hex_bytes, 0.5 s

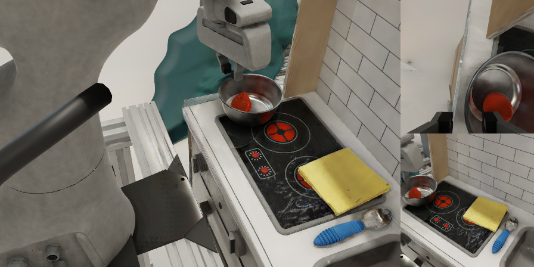R 60 455 639, 8 98 -20, 47 -21 -85, 27. Camera 521, 0 70 72, 100 0 0

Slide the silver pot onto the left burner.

7FB7FC87880980E7FDA63
